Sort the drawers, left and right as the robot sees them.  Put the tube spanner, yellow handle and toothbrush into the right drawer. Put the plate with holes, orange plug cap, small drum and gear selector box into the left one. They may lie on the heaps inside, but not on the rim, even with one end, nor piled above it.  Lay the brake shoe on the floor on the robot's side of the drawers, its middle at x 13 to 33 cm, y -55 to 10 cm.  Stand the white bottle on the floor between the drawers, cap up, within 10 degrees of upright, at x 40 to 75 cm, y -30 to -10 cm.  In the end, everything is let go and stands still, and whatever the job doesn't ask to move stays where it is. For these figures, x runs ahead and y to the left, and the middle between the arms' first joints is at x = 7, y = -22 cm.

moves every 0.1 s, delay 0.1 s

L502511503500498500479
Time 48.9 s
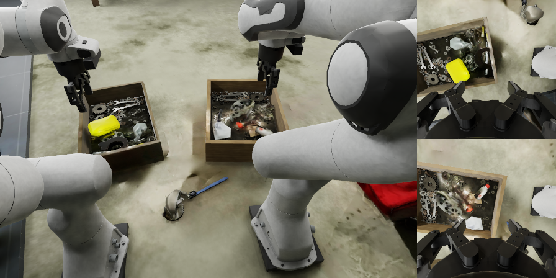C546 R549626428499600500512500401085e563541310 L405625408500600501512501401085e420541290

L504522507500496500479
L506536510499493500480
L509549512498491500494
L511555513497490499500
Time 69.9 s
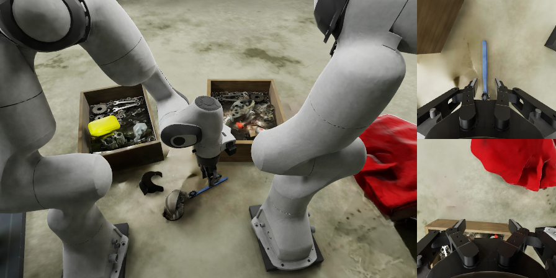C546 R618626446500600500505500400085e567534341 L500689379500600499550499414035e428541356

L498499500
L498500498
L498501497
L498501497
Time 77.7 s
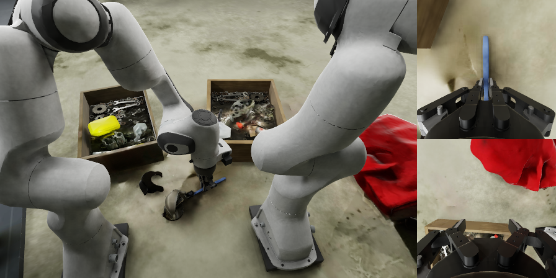C546 R618626446500600500505500400085e567534341 L497700378499600500550501413011e432546365

L502500502
L502500501
L502500501
L502500500
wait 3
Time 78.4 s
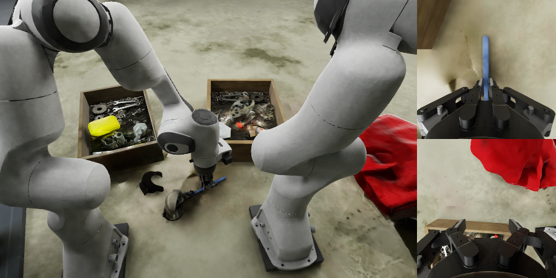C546 R618626446500600500505500400085e567534341 L497699379499600501550501413011e432546365

hold
L501495500
L501489500
L500483500
L498477501
L494465502501501501490
L490455502501500501490
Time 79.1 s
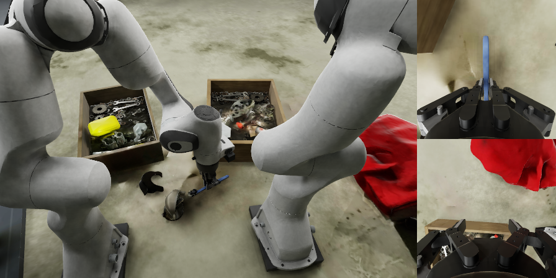C546 R618626446500600500505500400085e567534341 L501694378502600498552497414011e430544360

L486440505502499502490
L482432509504498503490e441478454
L484433517504496505490e436487474
L493428523502494503490e433495491
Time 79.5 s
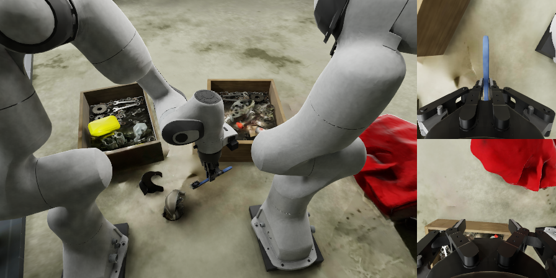C546 R618626446500600500505500400085e567534341 L501682378500600499552499414011e423538350

L507429534501492500490e446498498
L512438533500493498490e455500503
L520446538500494496490
L518463532499495497490
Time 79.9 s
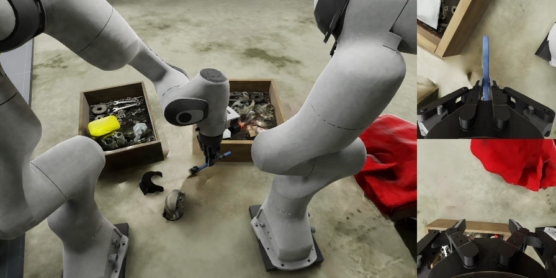C546 R618626446500600500505500400085e567534341 L503666387499600501557502418011e416537348

L519479530498496499490
L522488533498497500490
L520495533
L516496533503500504490
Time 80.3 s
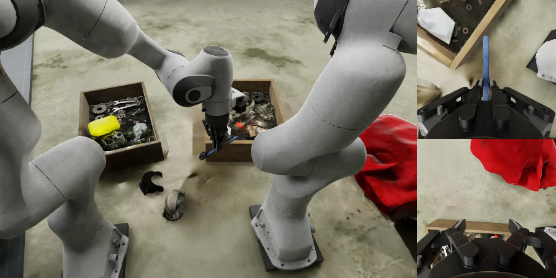C546 R618626446500600500505500400085e567534341 L510661394504600493562492422011e418537348

L517494539507500505490e527505508
L522490539506499504490
L524492539502497502490
L525497540498496500490
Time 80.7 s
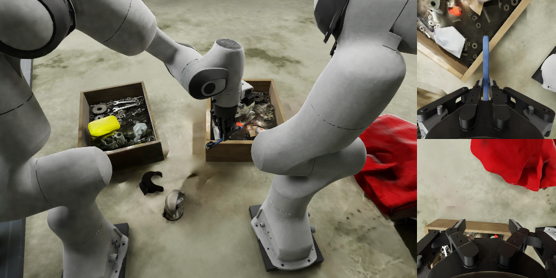C546 R618626446500600500505500400085e567534341 L516657406499600504562504422011e427539350

L526503540495496499490
L528506540494497499490
L530507541494496499490
L532507541495496499490
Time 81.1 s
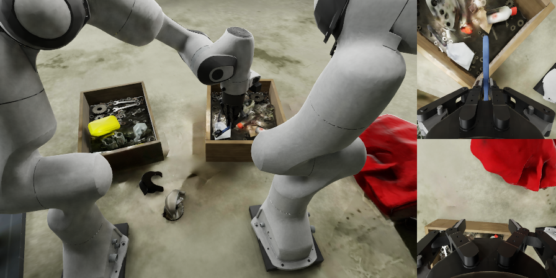C546 R618626446500600500505500400085e567534341 L523656417500600503565502424011e428544362

L532505541496496499490
L531511541497496500490
L530518541498495500490
L529523540498495500490
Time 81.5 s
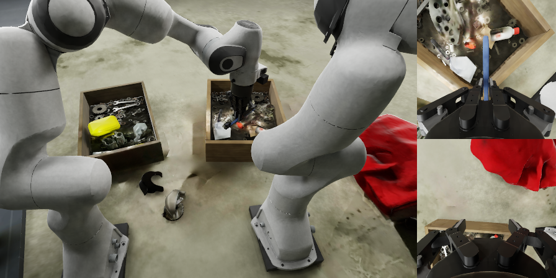C546 R618626446500600500505500400085e567534341 L531656428500600501568500427011e432553374

L524535531498495500490
L519544524498494500490e523537529
L515549518498494500490e521535524
L510548512499495500490
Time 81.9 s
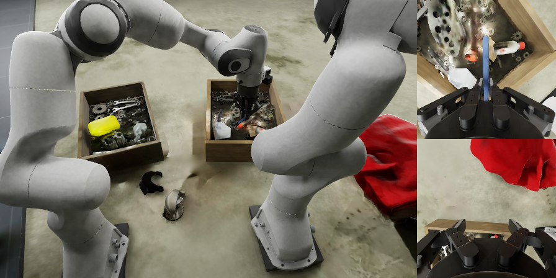C546 R618626446500600500505500400085e567534341 L537667435500600499572499430011e438561381

L508542509500496500490
L505535506501497500490
L504523507
L503519507
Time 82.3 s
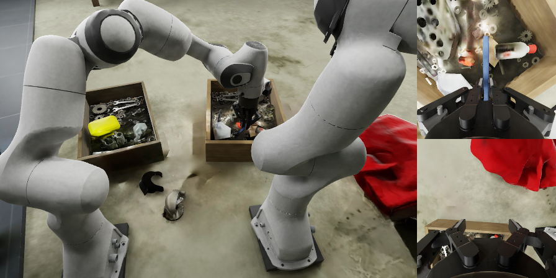C546 R618626446500600500505500400085e567534341 L538678435499600498574499432011e441567385

L502516507
L502516507
L502516506501498499490
L502514506
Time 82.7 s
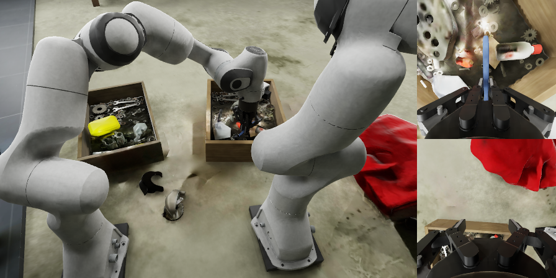C546 R618626446500600500505500400085e567534341 L538681435499600498574499433011e442568386

L502514505
L502514505
L502515505
L502515505
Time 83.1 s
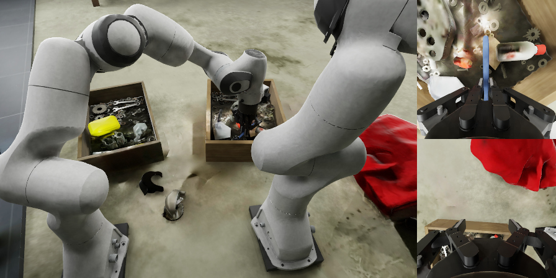C546 R618626446500600500505500400085e567534341 L538683434499600498574499433011e443569386

L502512505
L501509506
L501507506
L501505507
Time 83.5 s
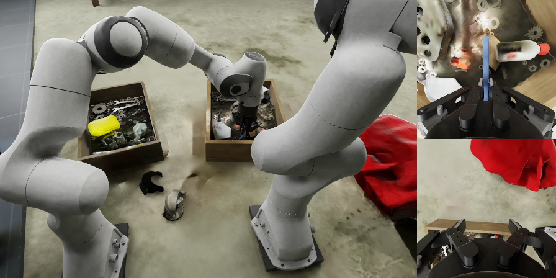C546 R618626446500600500505500400085e567534341 L538685434499600497574499433011e443570387

L501505506
L501505506
L501505505
L501504504
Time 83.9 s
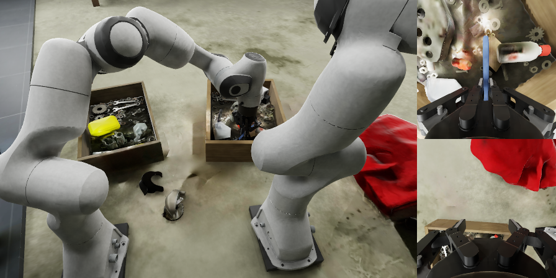C546 R618626446500600500505500400085e567534341 L538686435500600499575500433011e443571387

L501503503
L501501502
hold
hold
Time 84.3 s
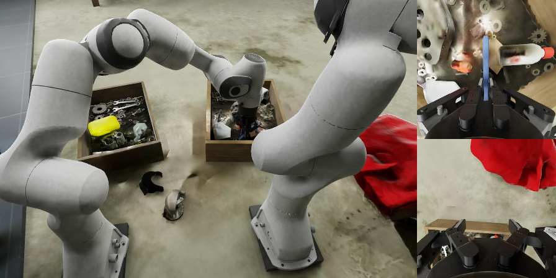C546 R618626446500600500505500400085e567534341 L539687436500600499575499434011e443572388

L500498499
L499498499
L499498499
L499499499
L499499498
L499499498
L499499498
L499499498
L499499499
L498500499
L498500499
L498500499
L498500498
L499500498500501500517
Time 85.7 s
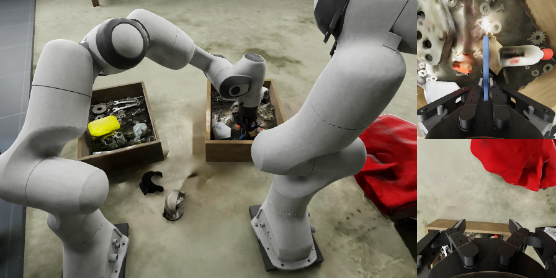C546 R618626446500600500505500400085e567534341 L539687436501600499575499434011e443572388

L499500498500501500517
L499500499500500500517
L499499500500500500510
hold
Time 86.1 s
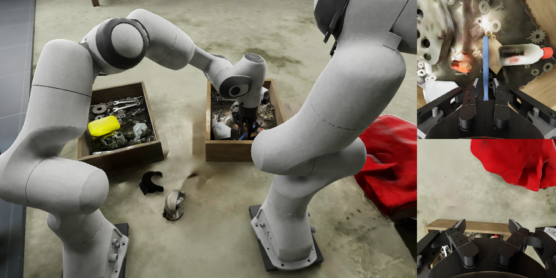C546 R618626446500600500505500400085e567534341 L539687436500600499575499434028e443572388

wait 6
L500491500500502501500
L500482500500503501500
L505477500500511503530
L509475501500517506530
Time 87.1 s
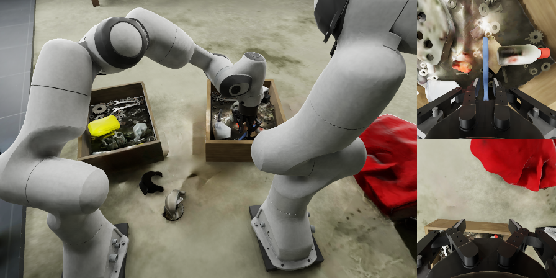C546 R618626446500600500505500400085e567534341 L539684436500600499573499432028e443571387

L511480502500522507530
L514486504500524508519
L515493504500525508507
L516497505499526508500
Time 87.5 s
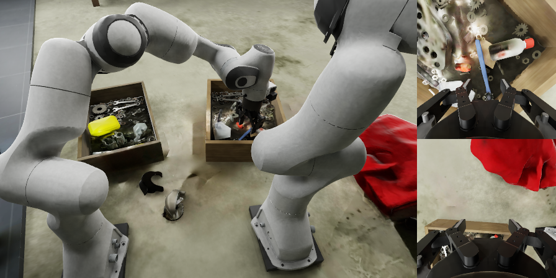C546 R618626446500600500505500400085e567534341 L540677435492600501555505417058e445570386

L518500505499526508500
L520502506498525507500
L521503506498525507500
L522502506498525507500
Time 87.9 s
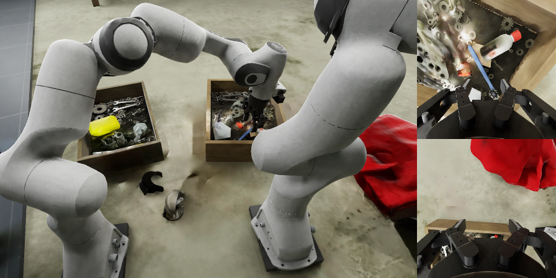C546 R618626446500600500505500400085e567534341 L543674435485599505531509405058e449572384

L522502506498525508500
L523501506498525508500
L523501506498525508500
L523501506498525508500
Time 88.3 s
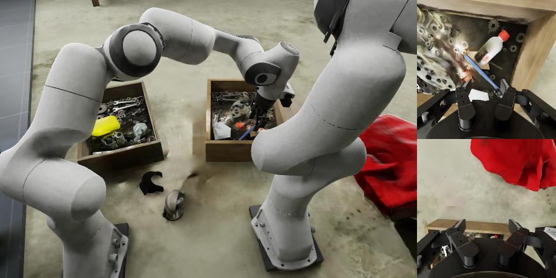C546 R618626446500600500505500400085e567534341 L547672435479597510505511401058e455575383

L522502506498525508500e529523493
L520503506498525508500e528522492
L518503506498525509500
L517503506499525509500
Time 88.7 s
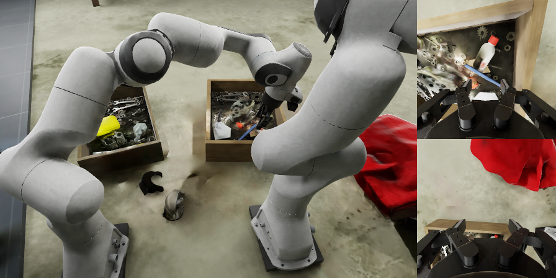C546 R618626446500600500505500400085e567534341 L552670435475596515478509403058e460578381

L516503506499525509500
L516504506499525509500
L517505506499523508500
L518506506499520507500
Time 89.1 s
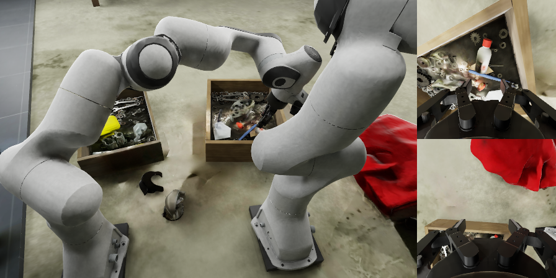C546 R618626446500600500505500400085e567534341 L555669435472594522453507412058e463579380

L517506506499516506500
L513510505499511505500
L510514505500507504500
L507517505500504503500
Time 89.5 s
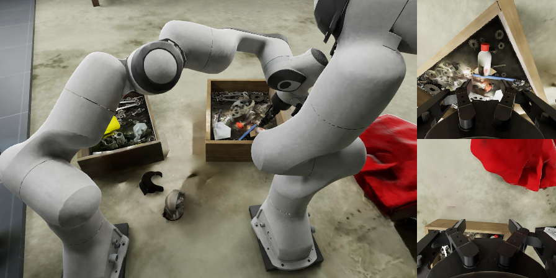C546 R618626446500600500505500400085e567534341 L558669435472592526442505419058e466581379

L506518505499503503500
L506516505499503502500
L507513506
L507510505
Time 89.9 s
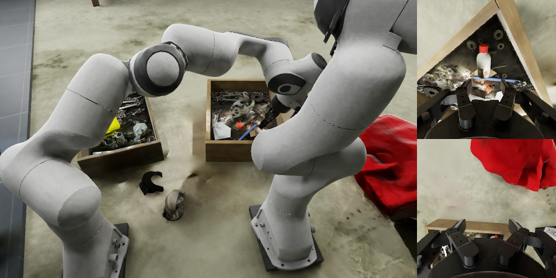C546 R618626446500600500505500400085e567534341 L558672435471592526440503420058e467583379

L508508505
L508507505
L508507505
L507507504
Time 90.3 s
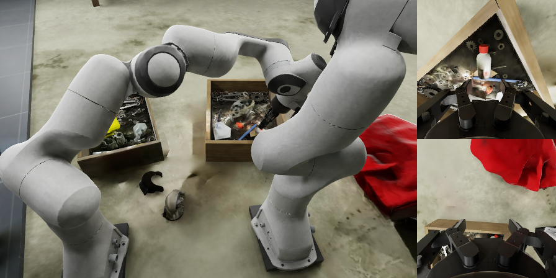C546 R618626446500600500505500400085e567534341 L558673435471592526439503421058e467584379

L506505504
L503501503
L501498503
L498495502
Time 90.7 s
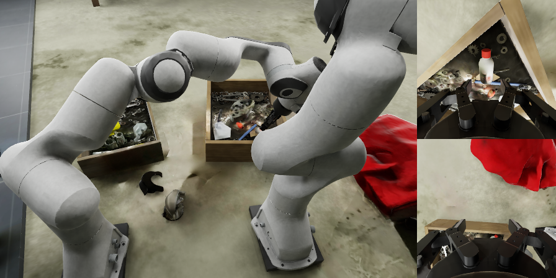C546 R618626446500600500505500400085e567534341 L560675436471592526439503421058e469587378

L497495501
L498497499
L498498498
L498499497
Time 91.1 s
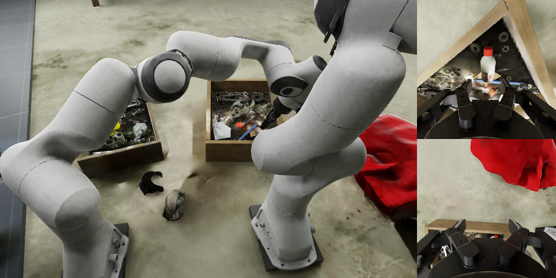C546 R618626446500600500505500400085e567534341 L560674437471592526439503421058e469587378

L498499497
L498499497
L498499497
L498499497
L498499498
L498499498
L498499499
L499499499
hold
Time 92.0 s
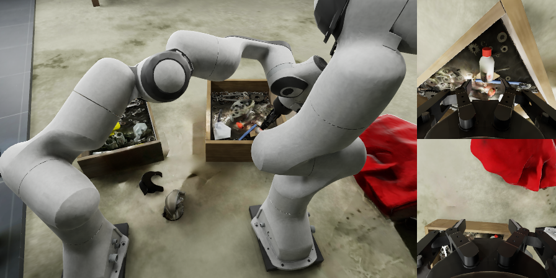C546 R618626446500600500505500400085e567534341 L560674436470592526438503421058e469586378

hold
hold
hold
hold
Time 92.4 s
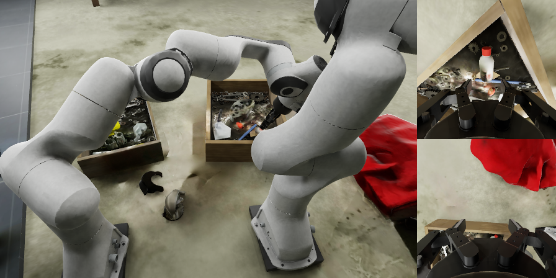C546 R618626446500600500505500400085e567534341 L559674436470592526439503421058e469586378

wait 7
L500504500
L500507500
L499510500
L500512501
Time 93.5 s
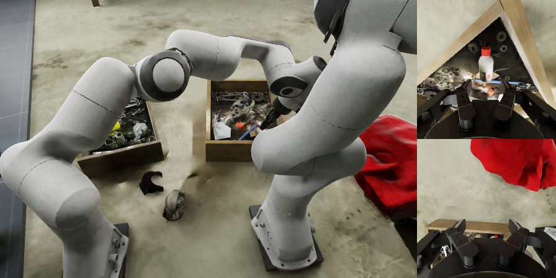C546 R618626446500600500505500400085e567534341 L559674436470592526439503421058e469586378

L500513502
L501514503
L502514503
L502515504
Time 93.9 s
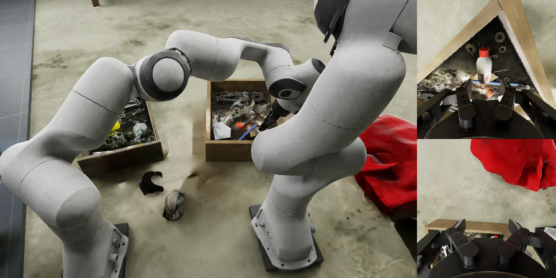C546 R618626446500600500505500400085e567534341 L558677435470592525439502421058e469586379

L503516504
L503516505
L503516506
L503516506
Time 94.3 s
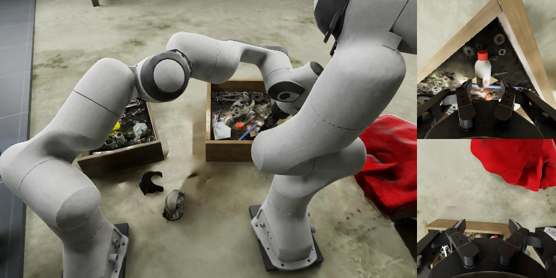C546 R618626446500600500505500400085e567534341 L558680435470592524439502420058e469587379

L503514507
L503514507
L503514507
L504514507503501500500
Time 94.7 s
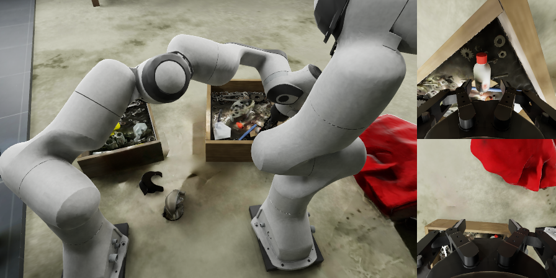C546 R618626446500600500505500400085e567534341 L558682435470593524440501420058e469589380

L504515508503501500500
L504515508503501500500
L504515507503501500500
L504512507503502500500
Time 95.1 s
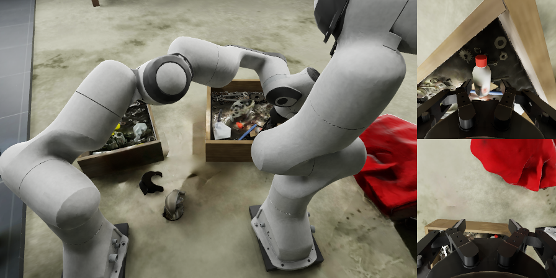C546 R618626446500600500505500400085e567534341 L558685435471593524440501420058e469590380

L504509507503502500500
L504507507503501500500
L504505507503501500500
L504505508503501500500
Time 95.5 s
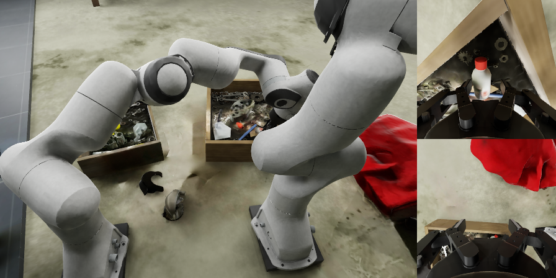C546 R618626446500600500505500400085e567534341 L558686435471593524439502420058e469591380

L503505506
L503504504
L503502502
L503500502
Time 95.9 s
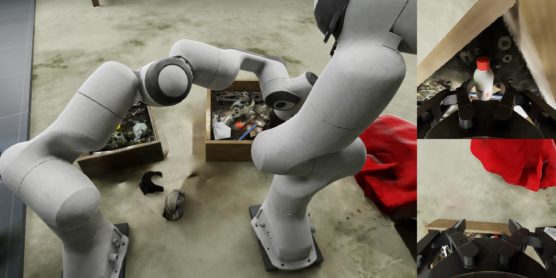C546 R618626446500600500505500400085e567534341 L559688436471592526439503421058e470591380

L503498502
L502498502
hold
hold
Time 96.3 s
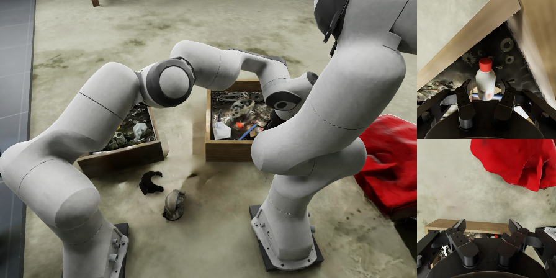C546 R618626446500600500505500400085e567534341 L560687437472592527439504421058e470592380

hold
L498501499
L498500499
hold
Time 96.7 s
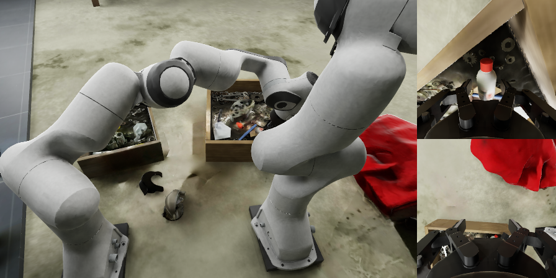C546 R618626446500600500505500400085e567534341 L560688437471592526439504421058e470592380

hold
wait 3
L500499499500501500460
L500499499500501500460
L500499499500501500460
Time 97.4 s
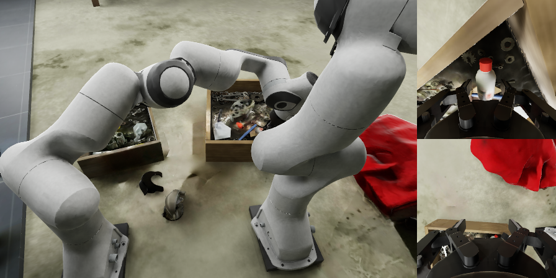C546 R618626446500600500505500400085e567534341 L559688437471592526439504421044e470592380

L500499500500501500460
L500499500500501500467
L500499500500500500467
L500499500500500500467
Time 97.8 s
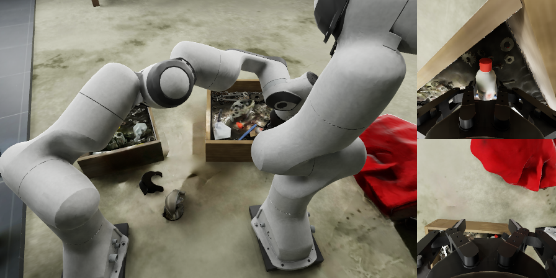C546 R618626446500600500505500400085e567534341 L559688437471592526439503421033e470592380

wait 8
L499490500
L499480500
L497468498496503498490
L495459497491505497490
L485455494485507495490
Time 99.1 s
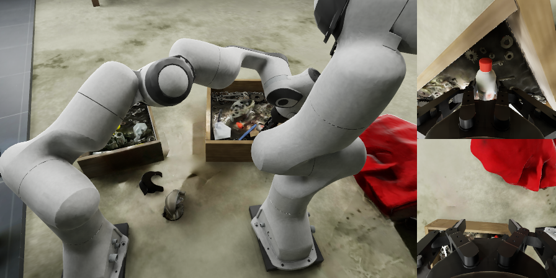C546 R618626446500600500505500400085e567534341 L561681437473593526437503423033e468589380

L474455492480508493490
L463463490478510492490
L454471488478510492490
L449482485479510492490
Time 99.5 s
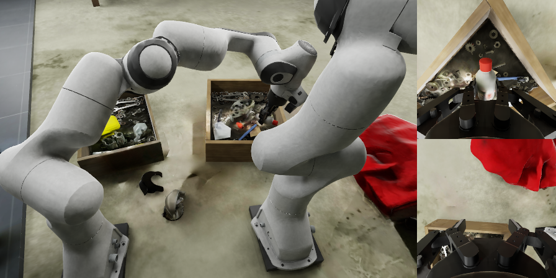C546 R618626446500600500505500400085e567534341 L554667437481598510429493430033e458581384

L448490482480510492490
L448496480481509492490
L449499480482509492490e448471503
L449500480483508492490e451473500
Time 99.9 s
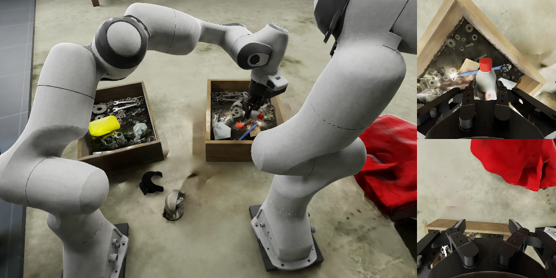C546 R618626446500600500505500400085e567534341 L539663436488599492422485439033e442573389

L449499481484508493490
L448497481484508493490
L449495482484508493490
L450495482484507493490
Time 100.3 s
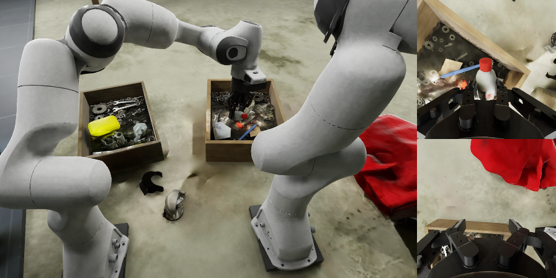C546 R618626446500600500505500400085e567534341 L525663434493597477415482450033e429568390

L449495482483507493490
L450495481483507493490
L450495481483507493490e465490494
L451494482483507493490e467491494
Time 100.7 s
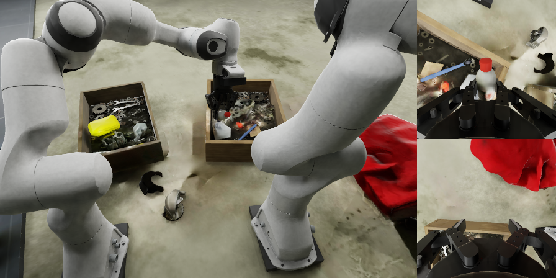C546 R618626446500600500505500400085e567534341 L510661432496592462410480461033e418567390

L451494482483507493490
L452493482483507494490
L453493482483507493490
L454496483482507492490
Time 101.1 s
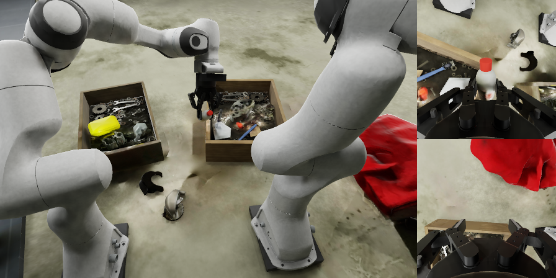C546 R618626446500600500505500400085e567534341 L494660430496585448406479473033e409566390

L456499483481508491490
L459508483479508490490
L464516484476508489490e482528516
L473527486475508489490e490541524
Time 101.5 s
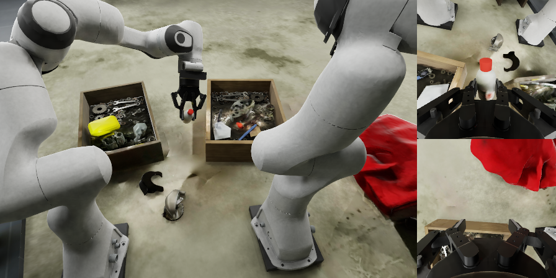C546 R618626446500600500505500400085e567534341 L478660426494576435403481487033e403569391

L480536490474508488490
L492543493475508489490
L501548496476507490490
L507551499478507491490
